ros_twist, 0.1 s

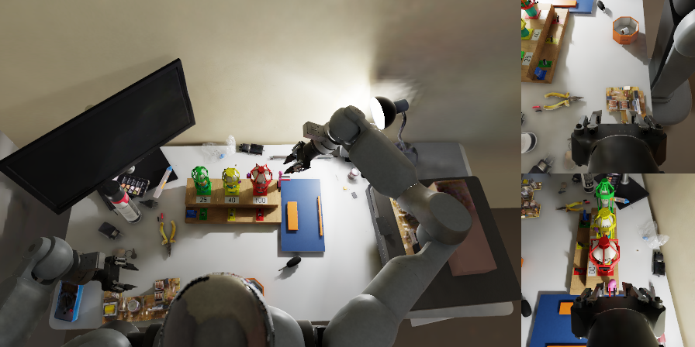R 554 -159 188, 1 50 -86, 100 -3 0, 33. L 213 299 152, 4 -44 -90, -100 -5 -2, 48. Camera -20 -39 1305, 44 -3 -90, -2 -100 2

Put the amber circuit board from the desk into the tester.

right_twist: {linear: {x: -0.008, y: 0.009, z: -0.002}, angular: {x: 0.00, y: 0.00, z: 0.00}}
right_gripper: {position: 0.035}
left_twist: {linear: {x: -0.074, y: 0.072, z: -0.099}, angular: {x: 0.26, y: 0.01, z: -0.31}}
left_gripper: {position: 0.048}
